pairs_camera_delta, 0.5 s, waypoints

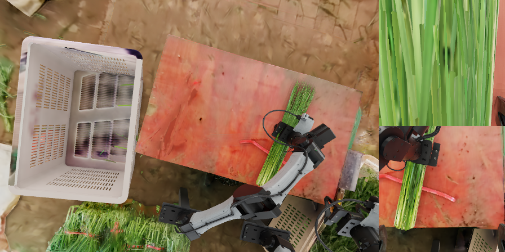R 456 232 667, 6 -49 87, 97 24 6, 98. L 411 24 958, 7 -28 96, 89 44 7, 97. Camera 953, 5 2 -100

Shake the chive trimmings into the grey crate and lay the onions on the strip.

R: position x=+0 y=+0 z=+0 | L: position x=-10 y=+25 z=-70 rotation rx=+2.5 ry=+1.6 rz=-0.2 grip=+1
